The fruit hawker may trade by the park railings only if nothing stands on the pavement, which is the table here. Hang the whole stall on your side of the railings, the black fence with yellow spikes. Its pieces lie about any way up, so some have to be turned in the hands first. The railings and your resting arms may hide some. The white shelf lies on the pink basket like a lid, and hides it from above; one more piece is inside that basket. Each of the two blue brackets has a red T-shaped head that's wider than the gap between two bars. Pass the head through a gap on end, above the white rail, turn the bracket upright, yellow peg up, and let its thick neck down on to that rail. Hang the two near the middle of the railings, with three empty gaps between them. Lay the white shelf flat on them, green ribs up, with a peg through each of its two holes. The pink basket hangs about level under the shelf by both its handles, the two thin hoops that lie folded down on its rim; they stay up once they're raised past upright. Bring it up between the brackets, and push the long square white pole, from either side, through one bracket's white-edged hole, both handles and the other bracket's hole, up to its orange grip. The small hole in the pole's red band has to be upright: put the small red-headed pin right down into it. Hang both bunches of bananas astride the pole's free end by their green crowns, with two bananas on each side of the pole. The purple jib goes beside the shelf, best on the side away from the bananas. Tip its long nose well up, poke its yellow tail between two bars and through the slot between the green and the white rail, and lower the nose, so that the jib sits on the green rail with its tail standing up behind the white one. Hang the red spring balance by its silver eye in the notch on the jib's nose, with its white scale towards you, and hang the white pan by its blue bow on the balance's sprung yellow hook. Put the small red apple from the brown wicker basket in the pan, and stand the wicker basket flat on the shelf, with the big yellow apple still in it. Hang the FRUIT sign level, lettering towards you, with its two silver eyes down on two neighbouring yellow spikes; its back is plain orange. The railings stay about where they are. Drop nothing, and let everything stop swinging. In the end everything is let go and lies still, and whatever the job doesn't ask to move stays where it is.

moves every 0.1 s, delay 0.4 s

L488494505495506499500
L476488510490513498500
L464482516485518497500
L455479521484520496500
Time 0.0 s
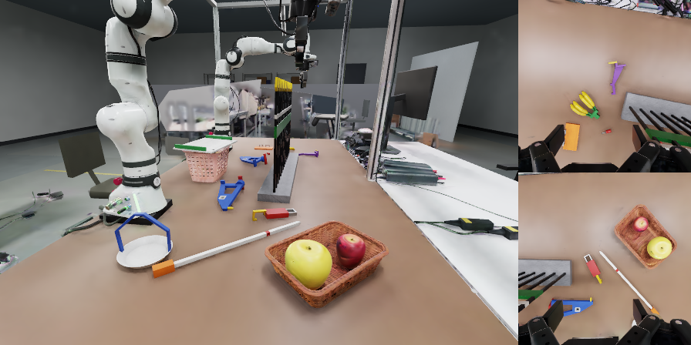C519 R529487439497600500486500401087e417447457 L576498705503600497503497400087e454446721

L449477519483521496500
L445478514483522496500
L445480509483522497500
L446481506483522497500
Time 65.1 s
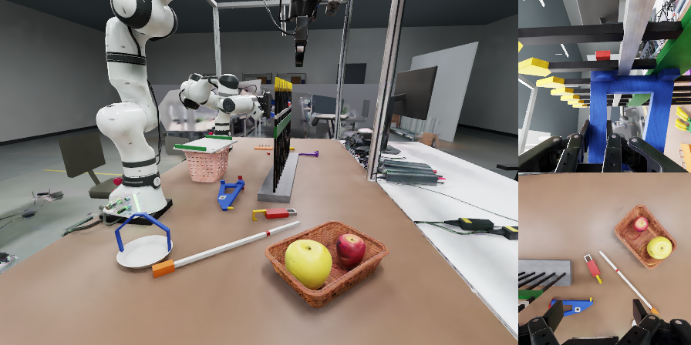C519 R529487439497600500486500401087e417447457 L521517614563499578499600502023e397503649

hold
hold
hold
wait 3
L499500500500500500523
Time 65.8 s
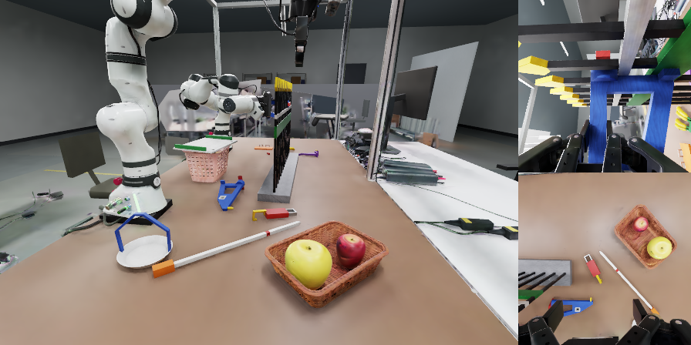C519 R529487439497600500486500401087e417447457 L521517615562499578500600502023e397503649

L499500499500500500523
L499500499500500500523
L499499499500500500516
L499499498500500500506
hold
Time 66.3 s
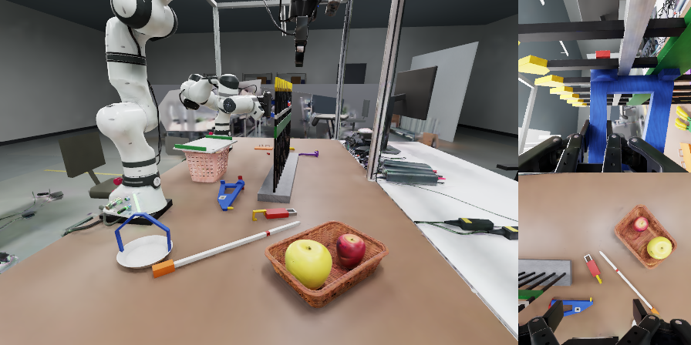C519 R529487439497600500486500401087e417447457 L521517615562499578500600502026e396503649

hold
hold
hold
hold
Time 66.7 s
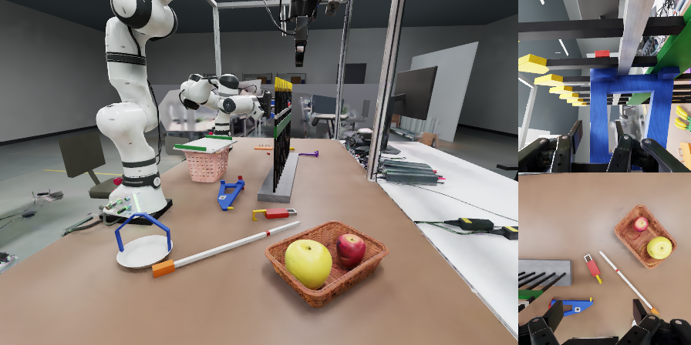C519 R529487439497600500486500401087e417447457 L520517615562499578500600502046e396503649

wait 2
L496499493
L492499488
L484500477
L480501471
L480503469
L488504476
L493504480
L495504483
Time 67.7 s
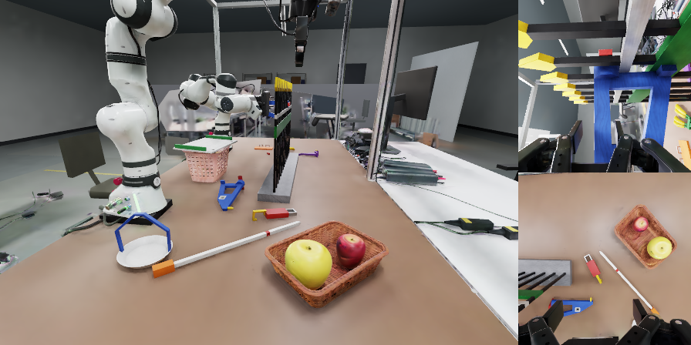C519 R529487439497600500486500401087e417447457 L516516611562500578499600501046e397504648

L496503484
L496503484
L496503486
L497503487
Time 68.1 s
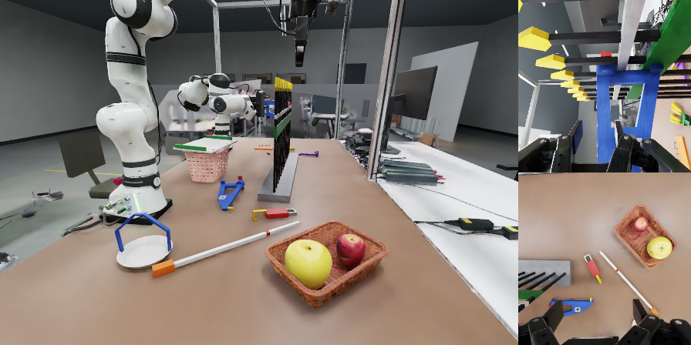C519 R529487439497600500486500401087e417447457 L511516605562499578500600501046e398506648

L497502488
L497502489
L498502489
L500502492
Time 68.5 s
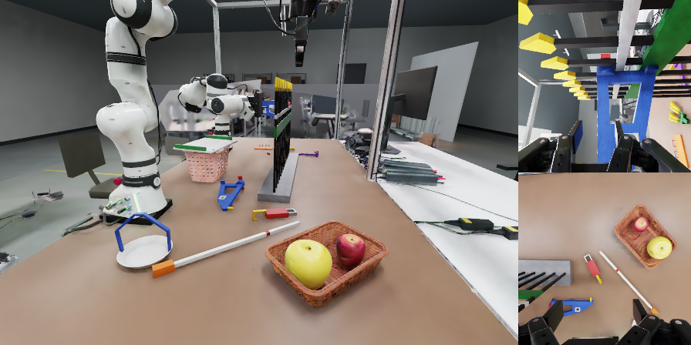C519 R529487439497600500486500401087e417447457 L508516601562499578500600502046e400508646

L502502494
L503502496
L503501497
L503501497
